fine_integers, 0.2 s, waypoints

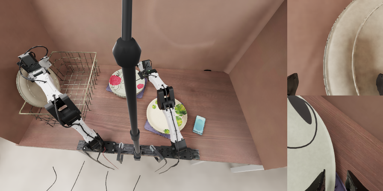R 622 23 78, 64 30 -70, 58 -79 20, 20. L 345 682 347, 42 81 -41, -20 -36 -91, 89. Camera -180 -30 964, 54 2 -84, 8 -100 2
62206,2317,7843,-26672,-9967,-11813,2015,34471,68228,34696,-19455,4930,-3018,8901

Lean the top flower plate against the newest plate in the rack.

62205,2320,7834,-26672,-9970,-11802,1956,34258,68225,34901,-19380,4682,-3032,8960
